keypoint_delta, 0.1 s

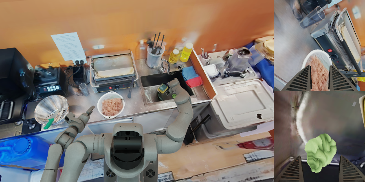R 440 1396 784, 35 91 21, -40 -6 91, 88. L -312 1077 470, 21 57 79, 48 -77 43, 42. Camera 1450, 1 86 51, 100 -2 0

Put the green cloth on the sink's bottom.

R501501498501501496498501504 L500500500502496502498503498
